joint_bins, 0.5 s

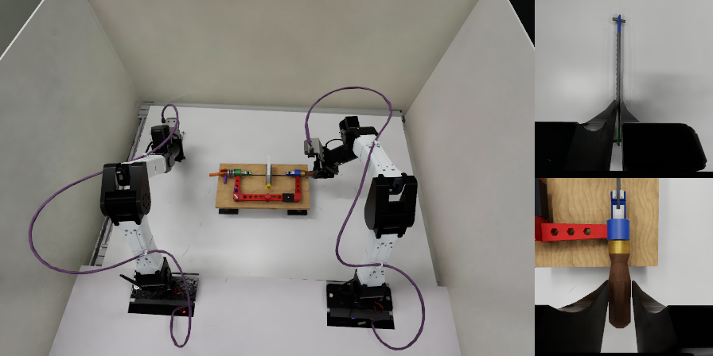R joints 6 119 96 -63 -45 -83, 392 -167 98, -3 71 -70, 100 2 -1, 26. L joints 6 117 67 11 1 1, 508 356 22, 77 6 -64, 8 -100 0, 4. Camera -108 -23 984, 47 2 -88, 5 -100 0

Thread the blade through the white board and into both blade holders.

128 128 128 128 128 128 41 127 128 128 129 127 128 0
